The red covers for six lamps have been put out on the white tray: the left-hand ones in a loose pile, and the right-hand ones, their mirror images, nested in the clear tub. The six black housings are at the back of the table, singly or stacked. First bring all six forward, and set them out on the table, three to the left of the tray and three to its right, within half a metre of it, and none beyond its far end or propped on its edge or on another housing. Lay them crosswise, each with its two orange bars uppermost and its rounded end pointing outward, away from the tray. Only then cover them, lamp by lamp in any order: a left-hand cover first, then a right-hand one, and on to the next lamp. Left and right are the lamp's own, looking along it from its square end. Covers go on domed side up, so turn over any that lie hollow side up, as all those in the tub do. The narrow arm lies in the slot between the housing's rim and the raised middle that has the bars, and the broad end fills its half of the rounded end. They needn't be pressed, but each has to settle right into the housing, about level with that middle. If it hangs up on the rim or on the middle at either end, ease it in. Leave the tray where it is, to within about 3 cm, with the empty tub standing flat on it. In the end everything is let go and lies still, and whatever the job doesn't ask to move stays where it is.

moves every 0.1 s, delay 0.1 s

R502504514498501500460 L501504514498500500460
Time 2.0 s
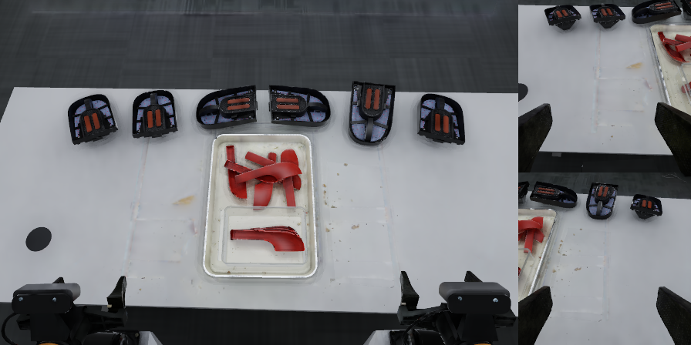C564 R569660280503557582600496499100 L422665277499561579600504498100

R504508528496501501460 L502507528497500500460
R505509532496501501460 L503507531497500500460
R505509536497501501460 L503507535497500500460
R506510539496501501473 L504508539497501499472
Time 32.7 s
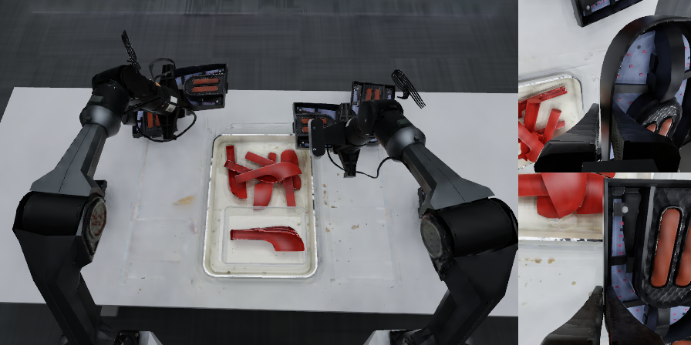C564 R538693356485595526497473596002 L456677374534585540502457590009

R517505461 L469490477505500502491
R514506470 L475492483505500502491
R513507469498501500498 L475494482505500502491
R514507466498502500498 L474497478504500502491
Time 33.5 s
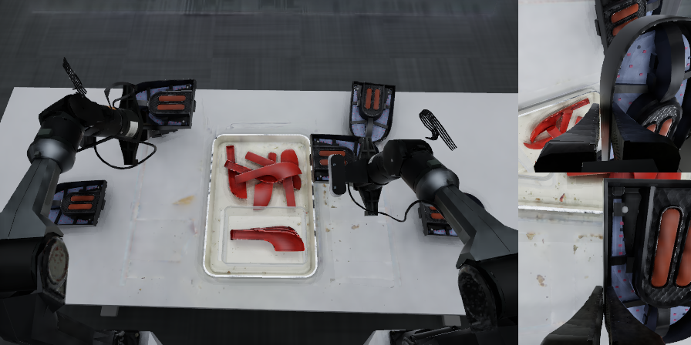C564 R547693334487596523498476597002 L439672358531583546504451587009

R513510458496502501498 L474504469503500503491
R511509467496501500498 L479504477502500503491
R510510466496501500498 L481506476502500502491
R510510463496501500498 L481508472502499502491
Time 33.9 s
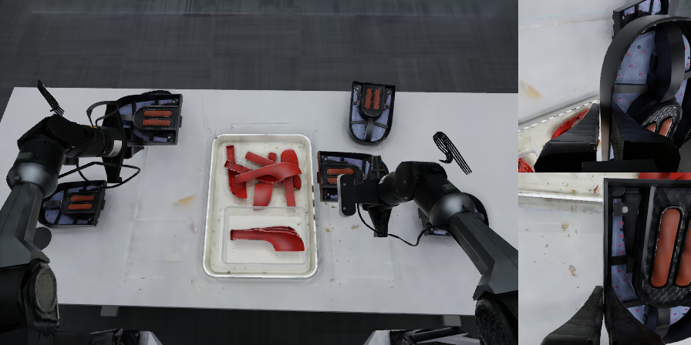C564 R550693323487597522500478598002 L432672349529583547506449586009

R511512456495501500498 L479511466501499503491
R509511465495501500498 L484509474
R508511464494501500498 L486511473
R508511459494501501498 L486513470501500502491
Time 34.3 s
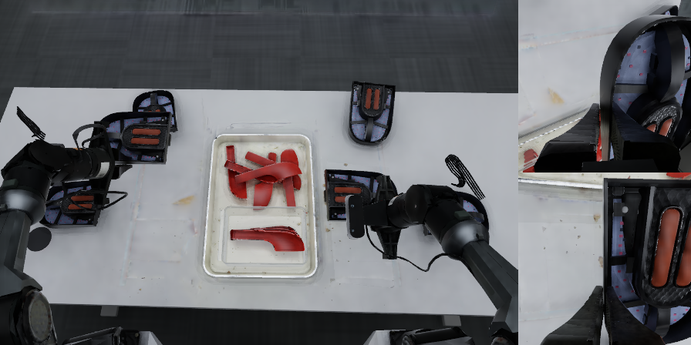C564 R553695312487597520500480598002 L427675339526584548507449586009

R508512452493501501498 L485516464500500502491
R506512460493501500498 L488513473
R505512460492501500498 L491515472499499501491
R506511458493501500498 L493517468
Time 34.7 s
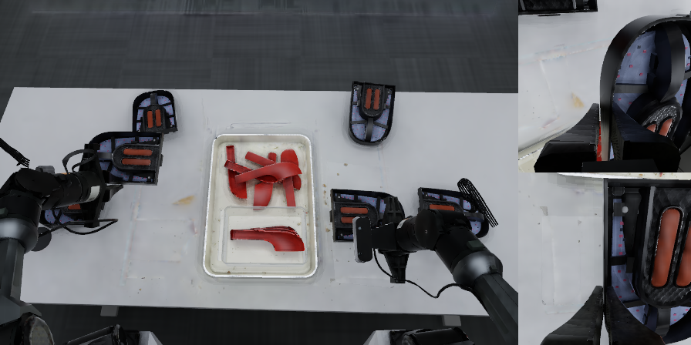C564 R555696300487598517501483599002 L422678329525584548508448585009

R507512451492501500498 L494520462498499501491
R506511459492501500498 L495517471
R505521468492501500498 L498517470
R504531474493501500498 L500520466498500499491
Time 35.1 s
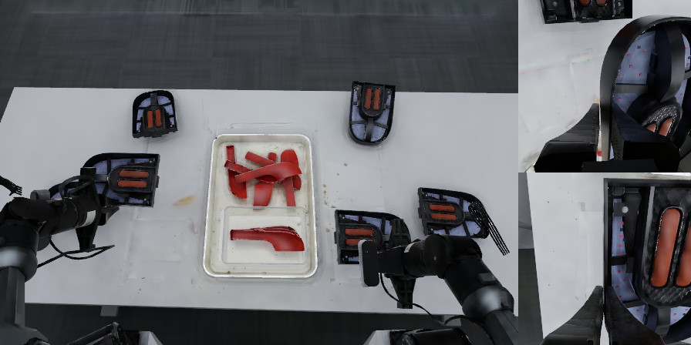C564 R557697289487598513502487599002 L420682318523585548508449586009

R504538476495501500498 L502523461496500499491
R502531482496501500498 L503519470496500499491
R501520488497501500498 L508519469496500497491
R500511492496501500498 L511521465495500496491
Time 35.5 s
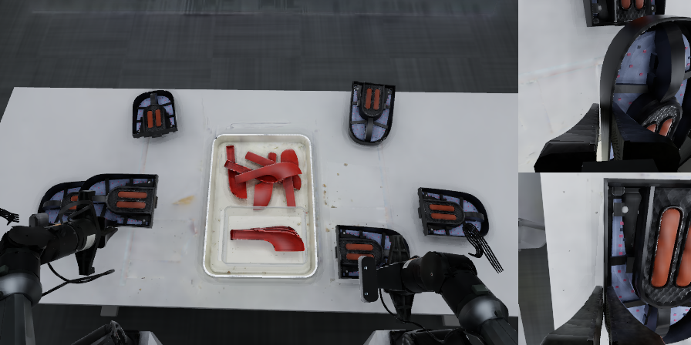C564 R558705283487598512503488599002 L420687308521585547507450586009

R500508493496500500498 L514524460495500495491
R500508492495500501498 L513519468495501495491
R500508492495500501498 L516519469495501494491
R500508492496500500498 L520520468494500492491
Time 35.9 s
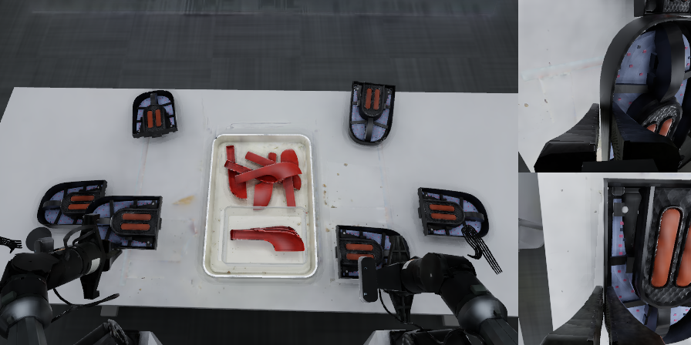C564 R558706283487598512503488599002 L422693298522587545505453588009

R500506493497501500498 L524522465493500491491
R500504495 L522518470494501492491
R500502497 L518520479495501493491
L514522485495501494491
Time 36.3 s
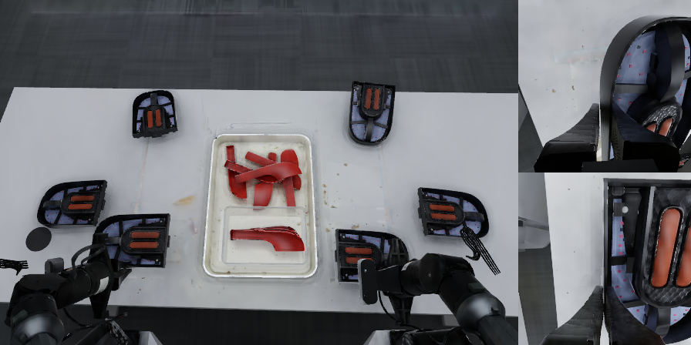C564 R558707282487599510503491600002 L427698289527587541502457590009

L511522488495501494491
L508520491496500495491
L508518492496500495491
L508516493497499495491
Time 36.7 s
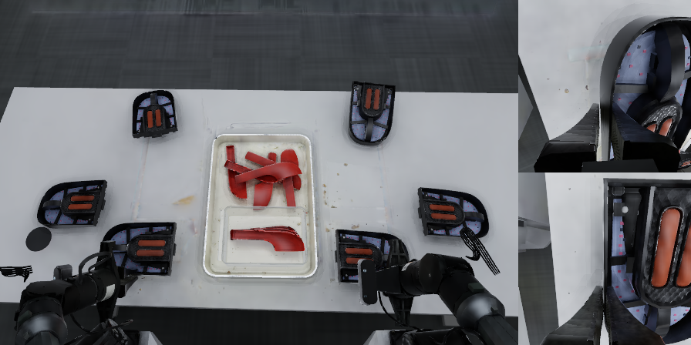C564 R558707282487599509503491600002 L429703287529587539502458591009

L509514492496499495491
L509513492496499495491
L509513492496500495491
L509513491496500495491
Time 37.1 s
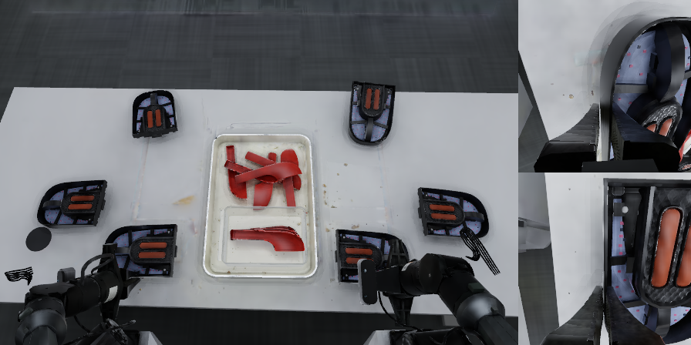C564 R558707282487599509504491600002 L429706286530587539501459591009

L509510492497500495491
L509507493497500496491
L509505493497500496491
L509505493497500496491
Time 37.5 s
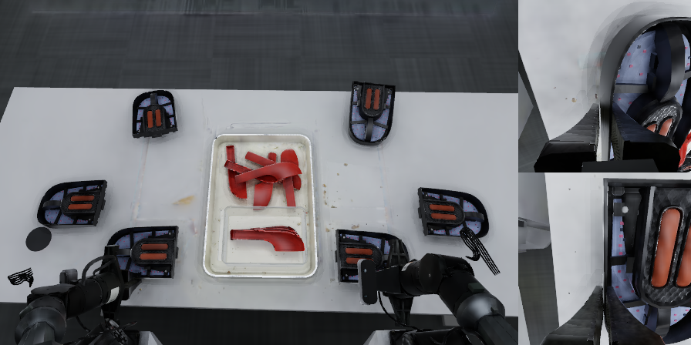C564 R558707282487599509504491600002 L429708286530587538501460591009

L509505493497500496491
L509505493497500496491
L508504494497501496491
L505502496498501498491
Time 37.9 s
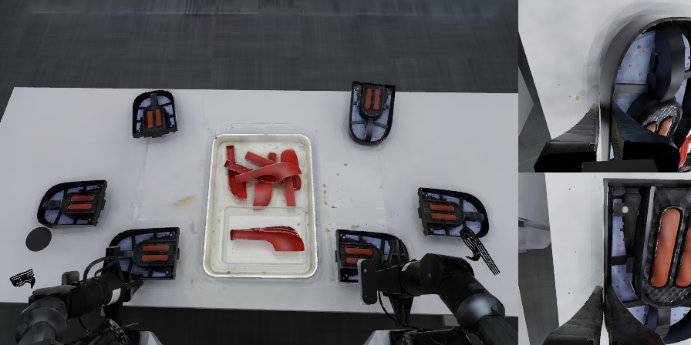C564 R558707282487599509504491600002 L430709285532587537499461592009

L503501498
L502500498
hold
hold
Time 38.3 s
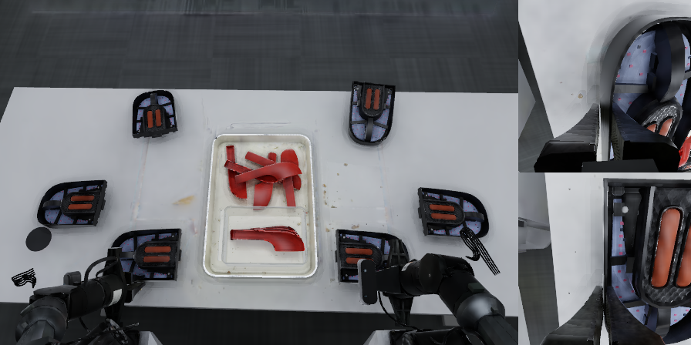C564 R558707282487599509504491600002 L431709285533587536499462592009

R500500500500500500523 L501500499500500499516
R500500500500500500523 L501500499500500499516
R500500500500500500514 L501500499500500499512
hold
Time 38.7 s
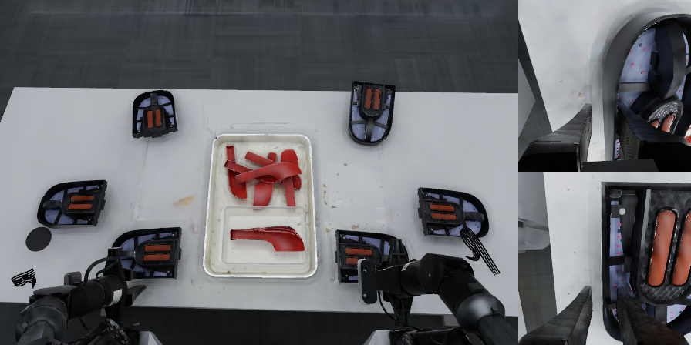C564 R558707282487599510504491599023 L431709285533587536499462592023

hold
hold
hold
hold
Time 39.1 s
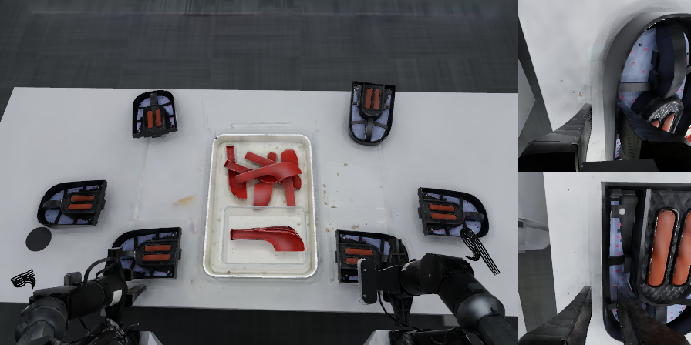C564 R558707282487599510504491599024 L431709284533587536499462592024

hold
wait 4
R503484502500501500500 L499484500493500500500
R506467505500503500500 L499467501487500501500
R506470517499509500500 L491463511487503504500
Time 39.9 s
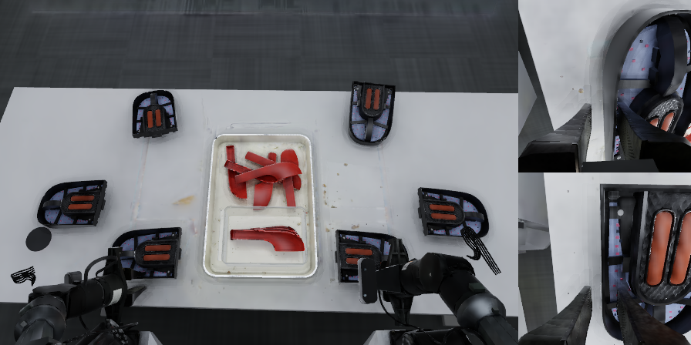C564 R558705282486599510505491599024 L432707284535588533499465594024

R507481527499513499500 L484467521491506508500
R507491531500515499500 L482475526496508510500
R507495535500517500500 L481483532500511510500
R508497539501518500500 L480490536502513510500
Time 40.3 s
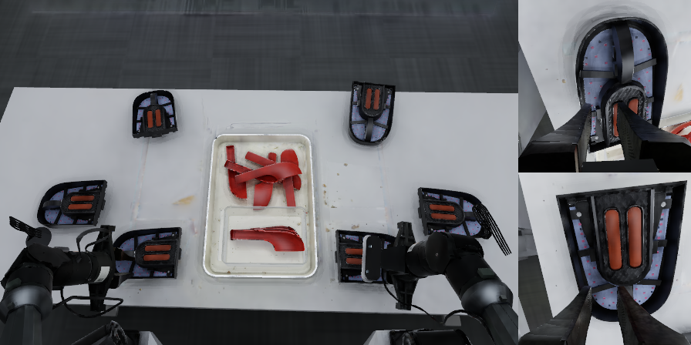C564 R559699290488599510517492598024 L427697290530593522509474596024

R507498537502516500500 L482494534503513510500
R508498538502517499500 L482495539505514511500
R508497539502517499500 L481494543507514512500
R508497538501517500500 L482494543508514511500
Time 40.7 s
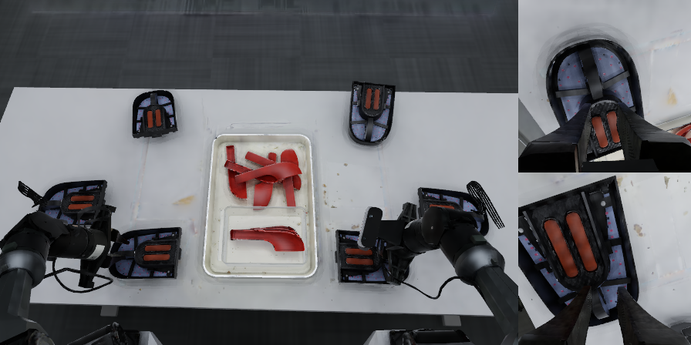C564 R561699301489599511535494593024 L423696299526595516525477594024

R509497538502517500500 L484494545508514511500
R509497538502517500500 L486493547508515511500
R509497537502516500500 L488493547508514511500
R510497538502517500500 L490493549508514511500
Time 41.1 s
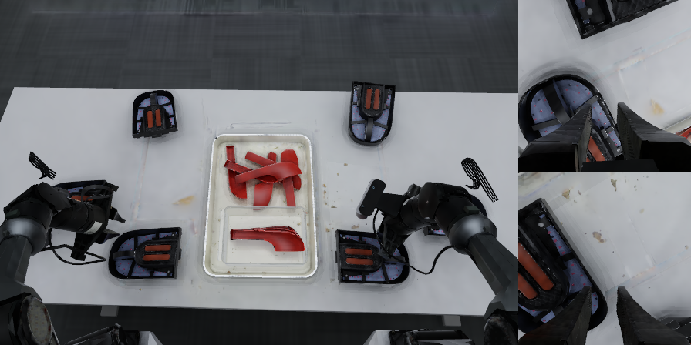C564 R562699312491599513552494585024 L418695312520596517542475588024

R510498538502517500500 L492493550508515511500
R510498538502517500500 L494493551508515510500
R511497537502517500500 L496492551508515510500
R511497537502517501500 L498492552508514510500
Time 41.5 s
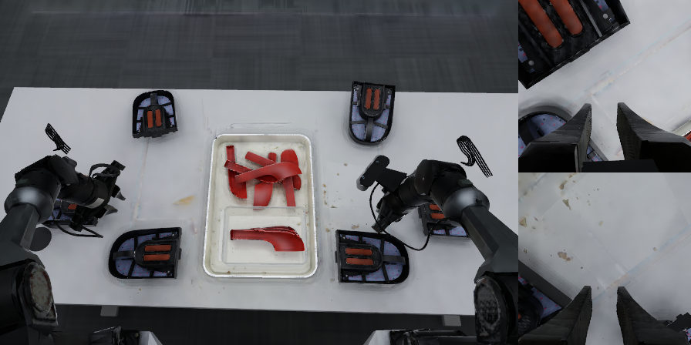C564 R564699324493599515567494574024 L416695326514597519557476578024

R511497537502517501500 L500492553509514511500
R509498525502511500500 L500493539507510508500
R509498523501511500500 L502493538507510508500
R510497526501512500500 L504493543507511508500
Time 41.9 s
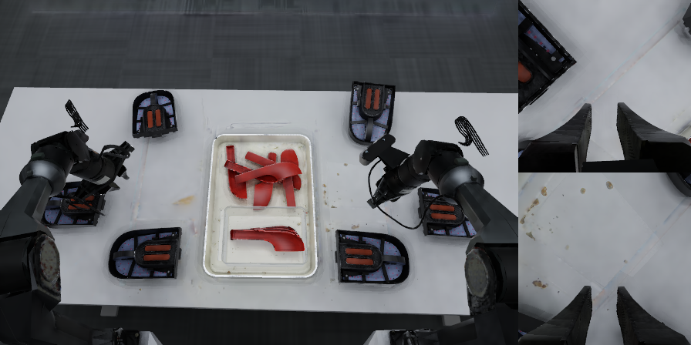C564 R566698334494598517578494562024 L415695338509597521569479569024

R511497532501515501500 L507492550508513509500
R509497524501512500500 L506492540507511507500
R510498523501511500500 L508492539507511507500
R510497525501512501500 L510492542507511507500
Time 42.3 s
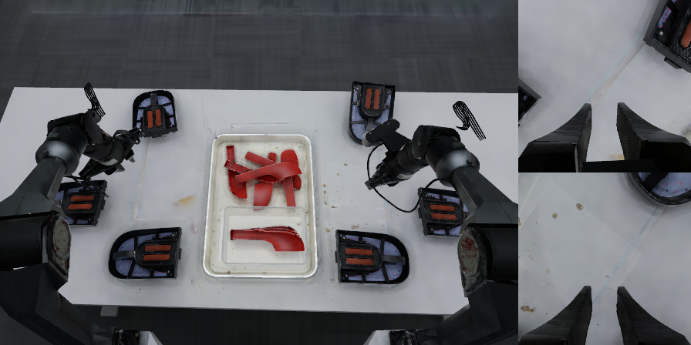C564 R568698343496598519586494550024 L417695350505597524579481559024

R511497530501514501500 L513492547508513508500
R510497524501512501500 L511492537506510507500
R511497524501512500500 L513493536506510507500
R512497526501513500500 L516493539506511507500
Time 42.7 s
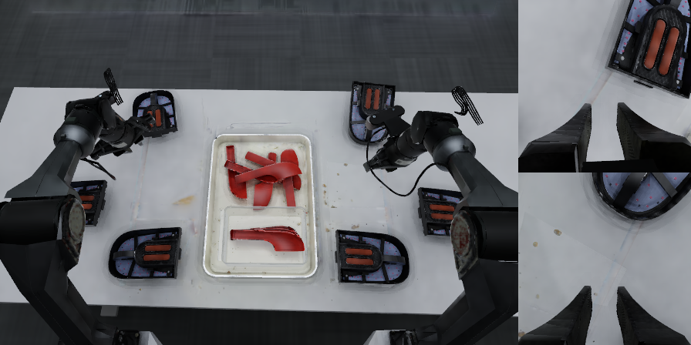C564 R570698352497598520592495538024 L420696363501596528586485549024

R513497530502515501500 L519493544507512507500
R511497523502512501500 L516493535506510506500
R511497523502512501500 L518493534506510506500
R512497526501513501500 L520493537506510507500
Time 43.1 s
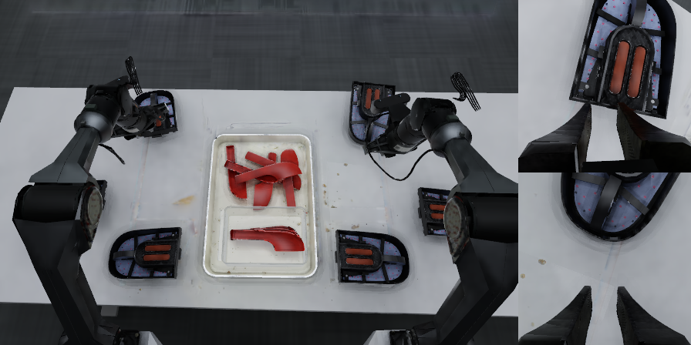C564 R572698360498598522597496525024 L424697374499595531592489538024

R514496530502514501500 L524493542506511507500
R512496523501511500500 L520492533505509506500
R512496523502512501500 L521492531505509506500
R513496524502512501500 L523493532506509506500
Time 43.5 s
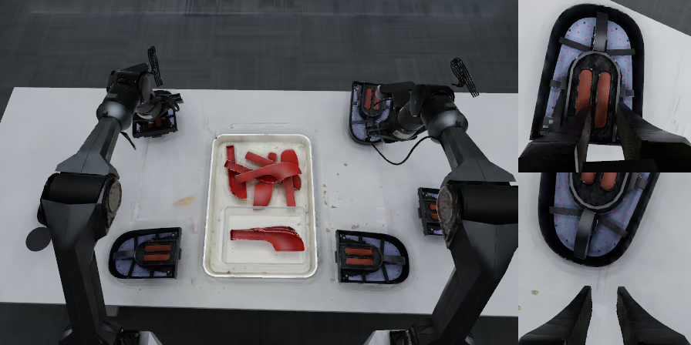C564 R574698369500597523599497511024 L430698385496594534596494528024

R514496526502513501500 L524493534506510506500
R513496523501512501500 L523492530506509505500
R510496514501508500500 L515491520505506503500
R510496513501507500500 L508489511504503502500
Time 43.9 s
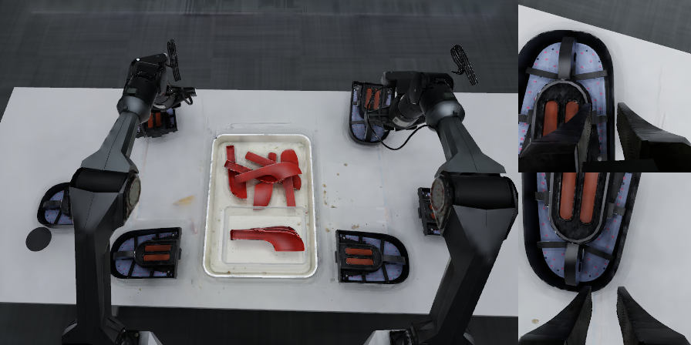C564 R577698377501597524600500498024 L436700394494593537598499518024

R510496514501507500500 L504488506504501501500
R511496516502508500500 L503488506504501501500
R511496513501507500500 L503488506504501501500
R510496511501506500500 L503488506504500500500
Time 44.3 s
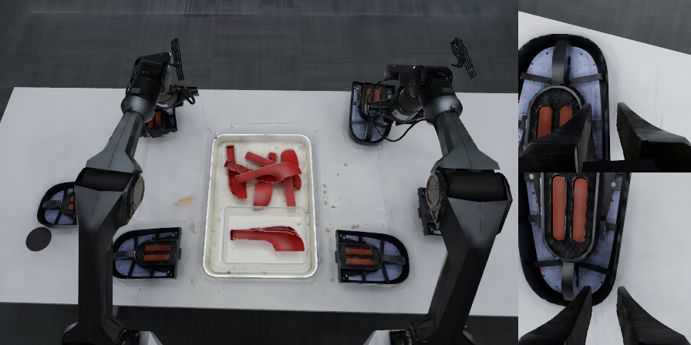C564 R578698381502597525600501491024 L437700395494593537599500517024

R510496510501505499500 L503489505503500500500
R510496509501505499500 L503492503
R509496509501505499500 L502495501
R509496508501505500500
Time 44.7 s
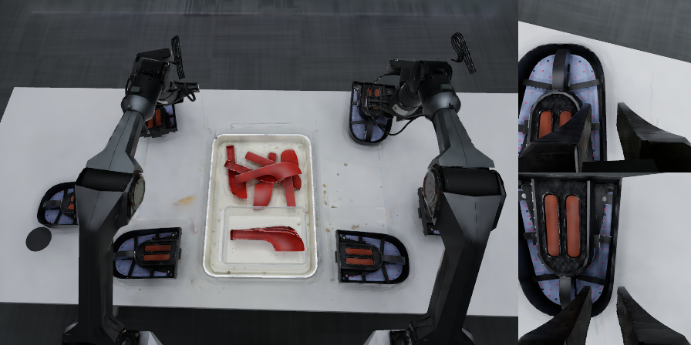C564 R579699384502597525599501486024 L437698396494592540599500516024

R508496505501503499500
R508496503
R507495502
R507495502
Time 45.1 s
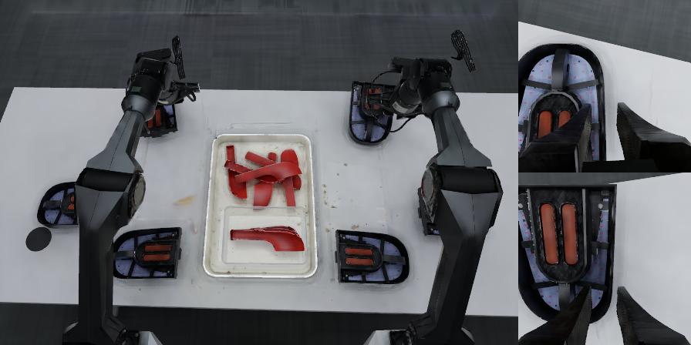C564 R580699386503597525599502483024 L437698396494592540599500516024

R507495501
R506496501
R505497501
R503497501
